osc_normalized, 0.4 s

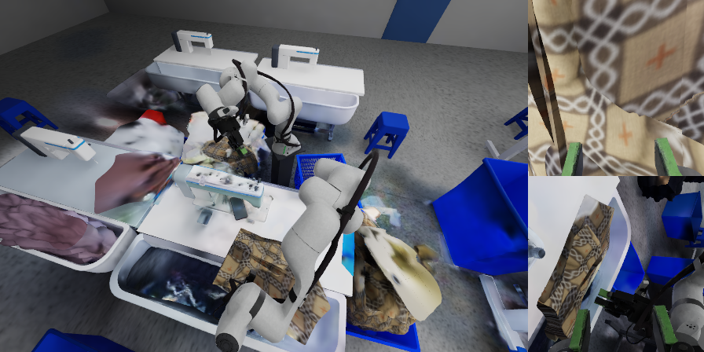R 397 38 431, -21 82 -53, -12 52 84, 50. L 559 467 111, -35 -50 -79, 69 44 -58, 55. Camera 562 629 1078, -25 -54 -80, -91 42 0

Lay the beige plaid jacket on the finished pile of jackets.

[0.000, 0.000, 0.000, 0.000, 0.000, 0.000, -0.11, -0.053, -0.095, -0.132, -0.003, 0.002, -0.004, -0.22]
